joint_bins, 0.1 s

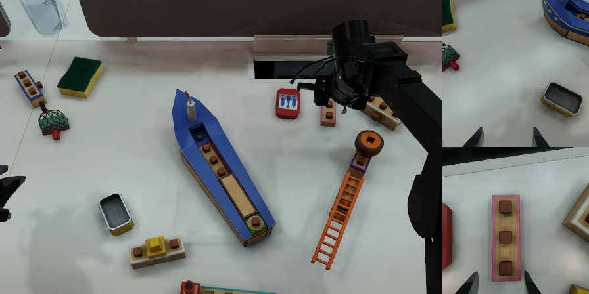R joints 9 135 121 -46 8 14, 574 -231 75, 48 -6 -88, -11 -99 1, 33. L joints 25 62 50 -38 39 40, 305 321 188, 67 -37 -64, -48 -88 0, 35. Camera -3 -8 719, 57 2 -82, 3 -100 0

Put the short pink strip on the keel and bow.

128 130 129 129 128 128 95 128 128 128 128 128 128 104
